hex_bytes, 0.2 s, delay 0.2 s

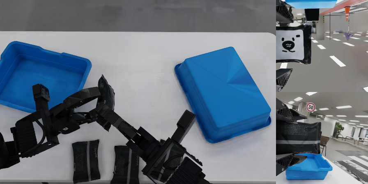R -84 617 270, -73 10 68, 22 97 10, 68. L -74 610 307, 89 -26 37, -24 -97 -10, 96. Camera 845, 0 89 46, 100 0 0

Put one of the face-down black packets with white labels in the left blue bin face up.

8058057FF800800800BBD80080080080E803800B68
